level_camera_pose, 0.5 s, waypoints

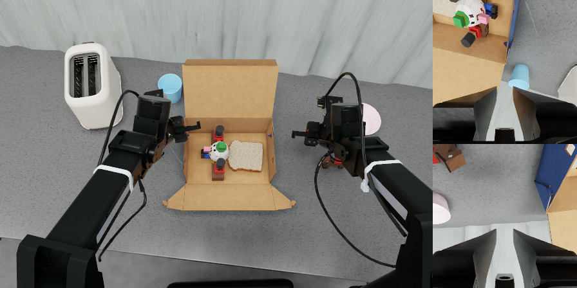R 269 782 376, -7 81 58, -99 -12 4, 22. L -103 734 360, 14 80 58, -97 23 -8, 21. Camera 956, 1 92 40, 100 -1 0
R567696344493581558401488504022 L474683340514580558403523492021

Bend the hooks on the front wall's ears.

R582698319467587538411459518022 L465689314546577543426561472022
